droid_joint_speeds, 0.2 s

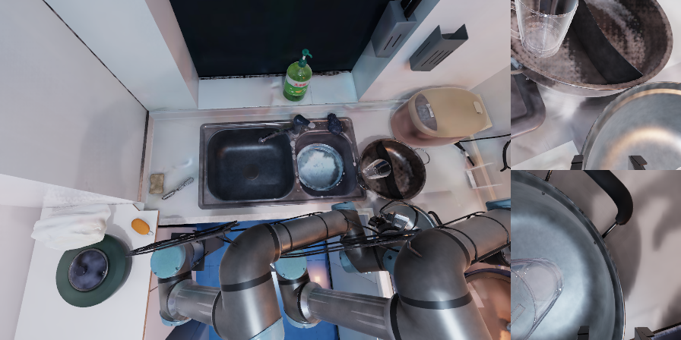R joints -166 -121 -75 -89 91 -232, 25 -848 127, -6 27 -96, -41 -89 -22, 36. L joints -167 -132 -77 -28 107 -232, 141 -623 131, 40 -44 -81, -40 -87 28, 36. Camera 112 -95 983, 27 1 -96, 1 -100 0

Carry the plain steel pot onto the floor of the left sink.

[0.00, -0.08, -0.20, 0.28, 0.00, 0.00, 0.59, 0.01, -0.14, -0.10, 0.24, 0.00, 0.01, 0.59]
